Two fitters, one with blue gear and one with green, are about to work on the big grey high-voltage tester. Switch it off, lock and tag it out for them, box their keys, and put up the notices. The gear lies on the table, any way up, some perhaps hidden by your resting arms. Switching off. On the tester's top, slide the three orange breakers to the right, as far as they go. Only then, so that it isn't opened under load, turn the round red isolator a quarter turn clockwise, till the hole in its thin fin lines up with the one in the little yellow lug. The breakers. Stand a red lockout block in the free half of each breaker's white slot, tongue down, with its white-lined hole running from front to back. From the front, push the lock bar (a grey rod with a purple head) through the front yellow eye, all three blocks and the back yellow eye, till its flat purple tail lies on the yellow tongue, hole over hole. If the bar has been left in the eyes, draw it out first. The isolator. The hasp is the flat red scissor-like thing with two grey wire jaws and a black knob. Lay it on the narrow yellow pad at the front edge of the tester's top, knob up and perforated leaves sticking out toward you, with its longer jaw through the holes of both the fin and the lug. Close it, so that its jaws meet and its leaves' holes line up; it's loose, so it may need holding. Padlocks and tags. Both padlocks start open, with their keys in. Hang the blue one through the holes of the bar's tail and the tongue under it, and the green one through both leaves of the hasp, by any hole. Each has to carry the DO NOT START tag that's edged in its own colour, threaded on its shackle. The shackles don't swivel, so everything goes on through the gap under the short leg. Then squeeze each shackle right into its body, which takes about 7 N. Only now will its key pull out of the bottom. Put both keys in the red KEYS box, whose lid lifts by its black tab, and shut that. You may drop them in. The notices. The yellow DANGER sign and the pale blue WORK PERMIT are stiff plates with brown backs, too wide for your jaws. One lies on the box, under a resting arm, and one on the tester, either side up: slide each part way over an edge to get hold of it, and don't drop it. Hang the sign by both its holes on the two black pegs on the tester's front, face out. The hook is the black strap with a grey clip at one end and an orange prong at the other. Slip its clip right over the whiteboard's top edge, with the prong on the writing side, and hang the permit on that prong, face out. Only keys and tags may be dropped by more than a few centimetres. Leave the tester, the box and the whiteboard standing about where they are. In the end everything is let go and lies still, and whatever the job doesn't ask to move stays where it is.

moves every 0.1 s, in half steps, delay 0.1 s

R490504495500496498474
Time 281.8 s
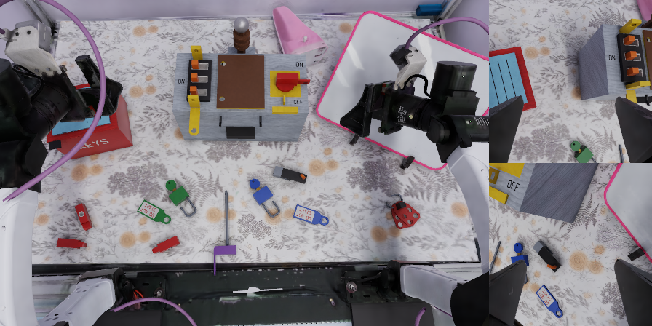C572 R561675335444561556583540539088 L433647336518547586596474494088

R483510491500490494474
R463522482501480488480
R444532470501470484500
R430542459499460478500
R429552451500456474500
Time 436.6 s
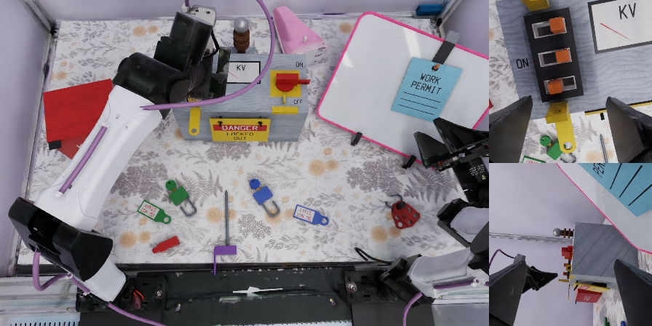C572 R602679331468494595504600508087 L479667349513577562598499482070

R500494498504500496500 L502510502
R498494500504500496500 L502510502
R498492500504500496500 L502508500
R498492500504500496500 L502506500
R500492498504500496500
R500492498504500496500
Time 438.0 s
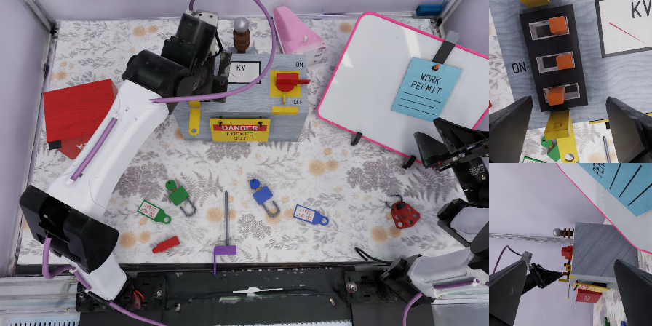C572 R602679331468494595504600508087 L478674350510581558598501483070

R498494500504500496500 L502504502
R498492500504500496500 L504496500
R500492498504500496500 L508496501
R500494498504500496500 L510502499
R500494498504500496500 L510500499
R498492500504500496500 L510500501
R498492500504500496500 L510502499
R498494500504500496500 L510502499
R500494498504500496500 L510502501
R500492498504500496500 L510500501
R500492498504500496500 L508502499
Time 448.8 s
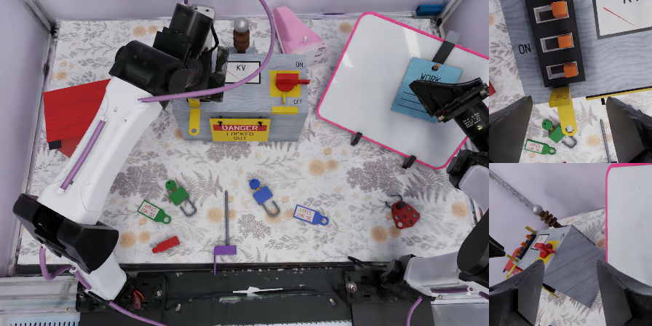C572 R587659350441488580555566551053 L477664346511582557598499482070

R431534538484474469500 L500506502
R428538533482472469500 L500510502
R422548531480470467500 L500510502
R418560529478470467500 L500510502
R414574525476470466500 L500510502
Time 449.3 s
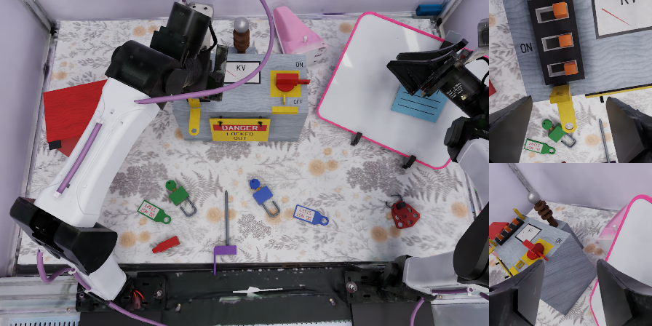C572 R576653358430493571562543565053 L477663345512581557598499482070

R413588518472468466500 L500510502
R413590508472468464500 L500510502
R412586500474466464500 L500510502
R411584486476466464500 L500510502
R409584476476464464500 L500508502
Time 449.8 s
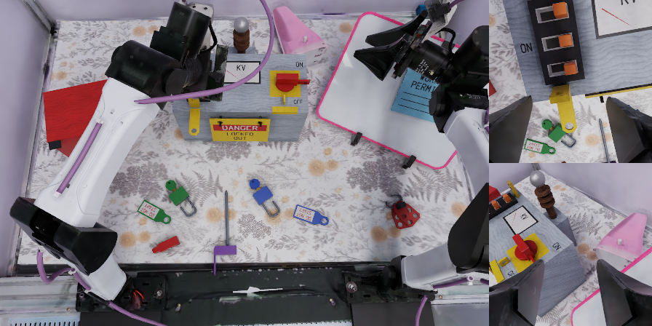C572 R558654365417506556556517581053 L477663345512581557598499482070

R410584466476464464500 L500508502
R410582458476462464500 L500508502
R439580456470472474500 L500508502
R447578449469474476500 L500508502
R456576443467476478500 L500508502
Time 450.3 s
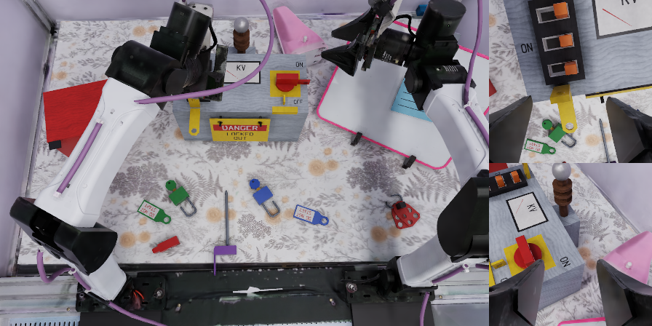C572 R543656366411517543543498590053 L477663346511582557598499482070

R452570443469474478500 L500508502
R458564443467478482500 L500506500
R464564442465480484500
R474564440463482486500
R476560442465484488500 L502496502
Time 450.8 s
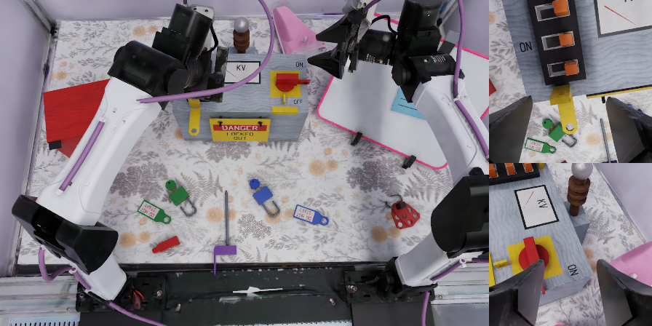C572 R536658365410524535534489593053 L477665345511582556598499482070

R476558440465484488500 L502496502
R478556440463484488500
R483554445463486490500
R483552445463486490500
R484556441460486491500
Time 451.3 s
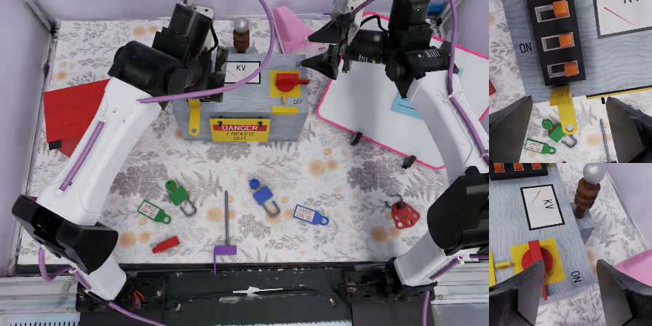C572 R533658364409527531528484595053 L477665346511582556598499482070

R484554441460488491500
R488552443460490493500
R491552445458492493500
R495550448458492493500
R495550448458494493500
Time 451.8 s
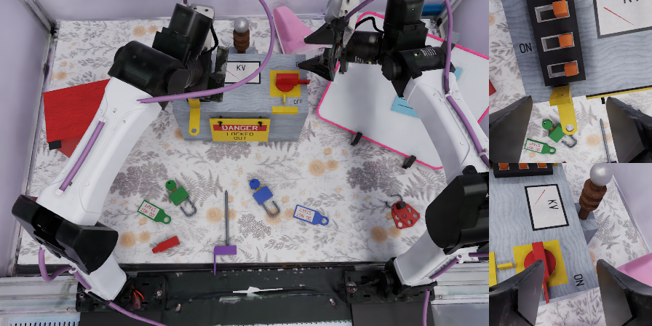C572 R531659363409528529525483595053 L477665346511582556598499482070

R495550448458494495500
R497550446458494495500
R499546450460496495500
R503542454464496496500
R503532458468496498500
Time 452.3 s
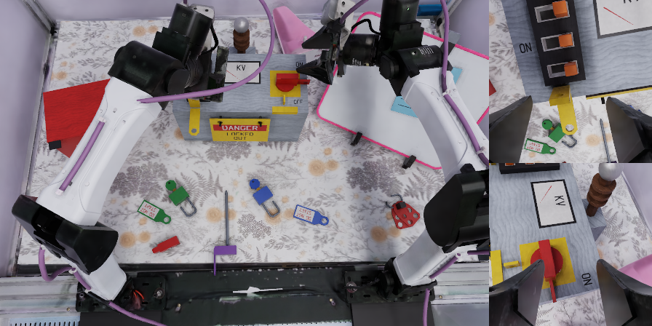C572 R530661361409531527524487596053 L477665346511582556598499482070

R502524462472498498500
R502518468476498498500
R502514474482498499500
R501510480486498499500
R501508486490498499500
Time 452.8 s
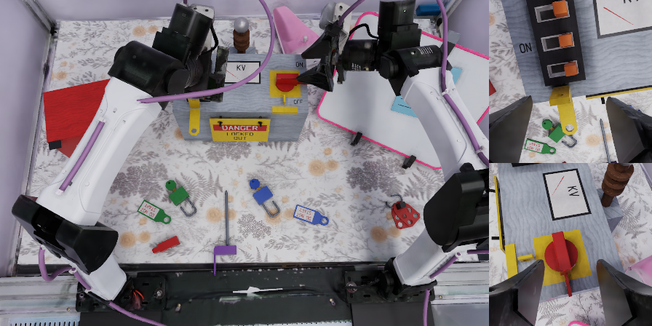C572 R530665357409534522523497597053 L477665346511582556598499482070

R501504492
hold
hold
hold
hold
